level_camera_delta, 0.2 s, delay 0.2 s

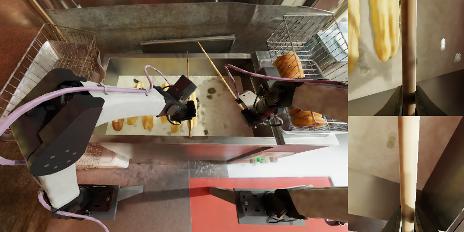R 297 515 219, 13 98 12, 91 -17 39, 10. L 62 551 257, 46 87 18, 89 -46 -2, 10. Camera 735, -1 91 42, 100 1 0

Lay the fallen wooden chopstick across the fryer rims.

R481505464494541515490 L497507487495502500490
